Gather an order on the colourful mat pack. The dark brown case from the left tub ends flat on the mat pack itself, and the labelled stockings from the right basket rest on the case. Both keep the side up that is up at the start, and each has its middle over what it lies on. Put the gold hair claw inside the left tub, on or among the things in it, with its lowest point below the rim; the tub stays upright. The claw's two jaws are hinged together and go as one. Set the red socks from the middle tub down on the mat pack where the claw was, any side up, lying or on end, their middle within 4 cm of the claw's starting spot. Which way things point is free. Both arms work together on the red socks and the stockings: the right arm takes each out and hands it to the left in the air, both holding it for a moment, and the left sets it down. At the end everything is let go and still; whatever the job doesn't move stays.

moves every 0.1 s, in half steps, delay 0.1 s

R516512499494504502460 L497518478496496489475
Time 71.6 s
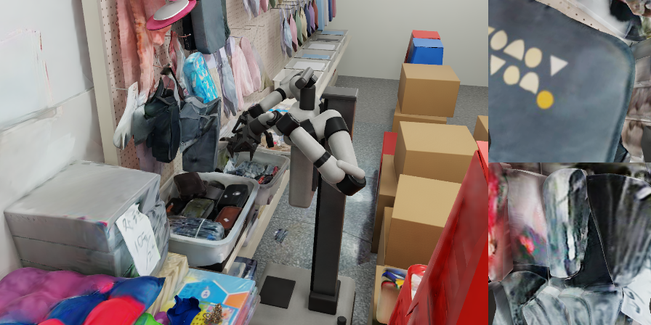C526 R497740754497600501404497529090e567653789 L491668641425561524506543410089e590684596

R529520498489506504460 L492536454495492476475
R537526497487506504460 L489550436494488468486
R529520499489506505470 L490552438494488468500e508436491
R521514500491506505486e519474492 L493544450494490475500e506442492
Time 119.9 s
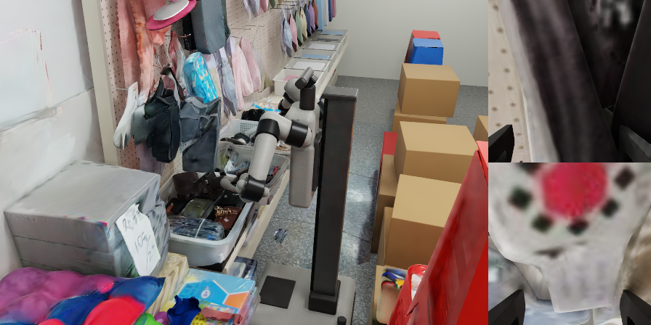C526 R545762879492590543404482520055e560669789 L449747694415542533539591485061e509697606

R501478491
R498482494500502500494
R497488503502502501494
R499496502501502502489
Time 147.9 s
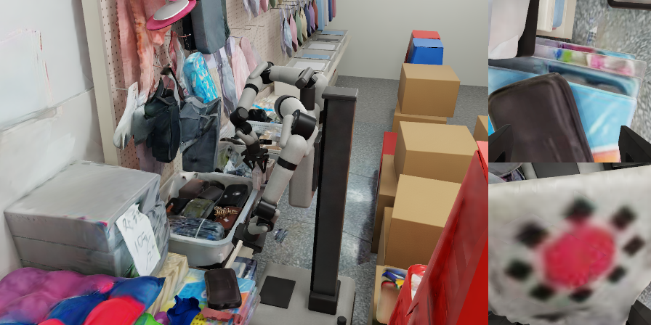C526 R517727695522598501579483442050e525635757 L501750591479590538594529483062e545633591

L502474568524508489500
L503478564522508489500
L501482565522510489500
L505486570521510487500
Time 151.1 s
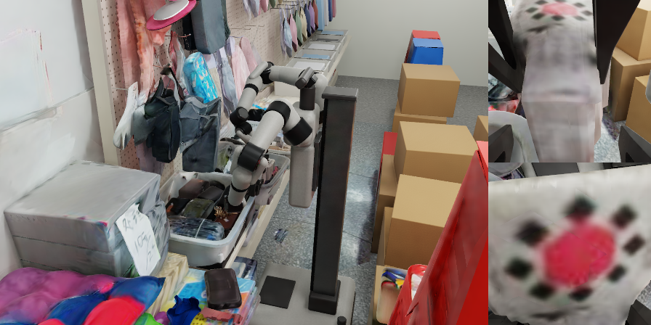C526 R517727695522598501579483442050e525635757 L514731690554507584584500446062e507664600

L512506519
L508506519
L507506515
L509506514
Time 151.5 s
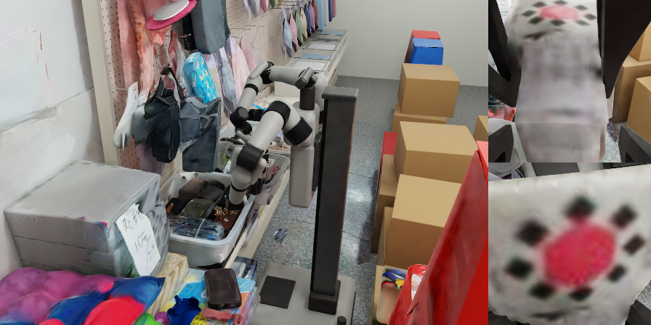C526 R517727695522598501579483442050e525635757 L516732693554507584584501446062e506665601

L509506514
L509506514
L507506510
L504506507499498496493
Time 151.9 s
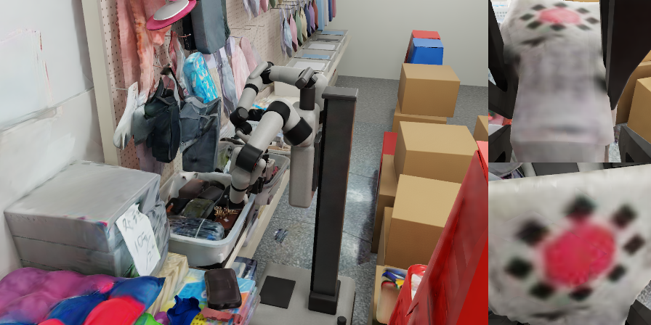C526 R517727695522598501579483442050e525635757 L517732695554507584584501446062e505666601

L503506503499498496493
L501506504499498498486
L501506504499498498486
L501506504499498498486
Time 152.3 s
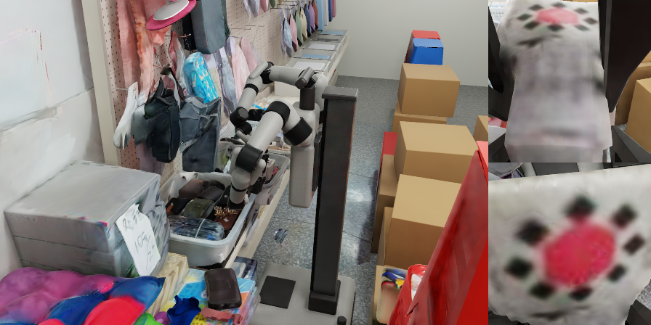C526 R517727695522598501579483442050e525635757 L518732695554507584584500446047e505666601

L501506502499498498486
L501506502499498498486
L501506502499498498486
L499506502498498499493
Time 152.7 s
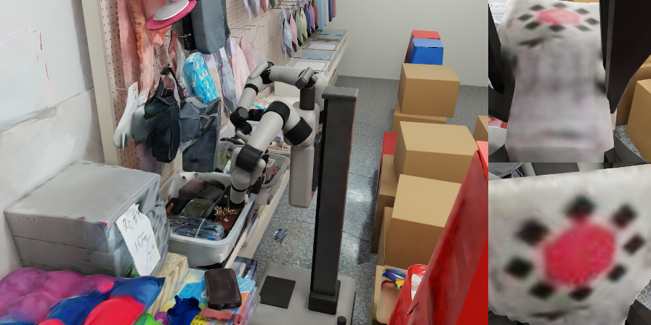C526 R517727695522598501579483442050e525635757 L518732695554507584584500446039e505667601

L501506502498498499493
L501504502499498498493
L501506502
L501506502
L499506502
L499506502
L501506502
L501504502
L501506502
L501506502
L501506502
L501506502
L501506502
L501504502
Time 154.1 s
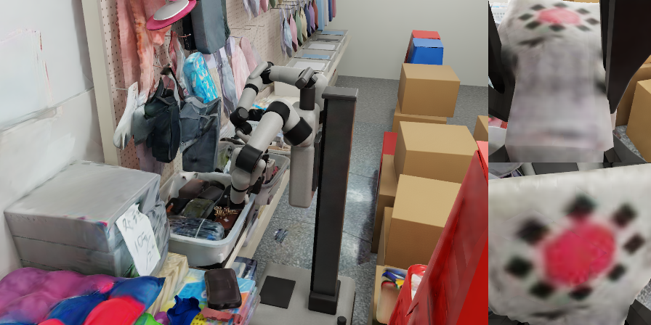C526 R517727695522597501579483442049e525635757 L518732695554506584584500446039e505667601

hold
hold
hold
R500500500500500500514
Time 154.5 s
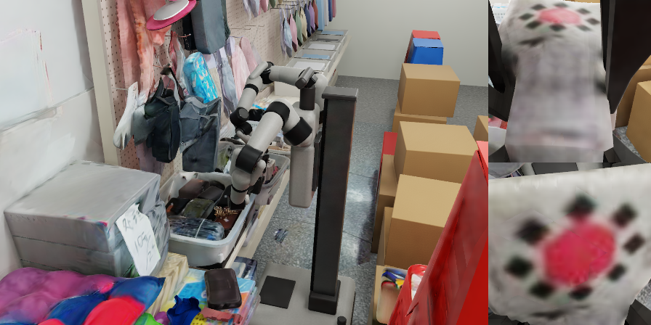C526 R517728695522597501579482442049e525635757 L518732696553506584585500447038e505667601

R500500500500500500513
R500500500500500500509
hold
hold
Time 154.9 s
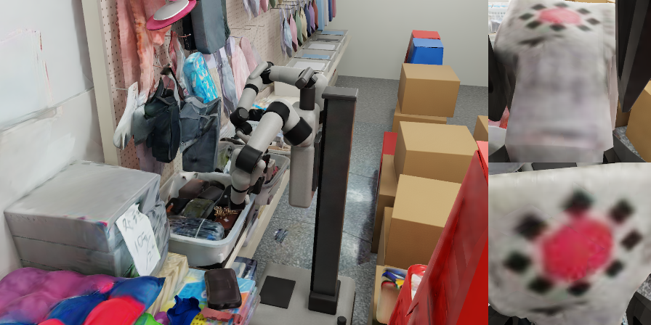C526 R517728695522597501579482442061e525635757 L518732696553506584585499447038e505667602

hold
R493470504500502500500
R486442510502504499500
R486446509
R495480537505516503500 L492500480498494499490
R505500563507528502500 L486500460495486497490
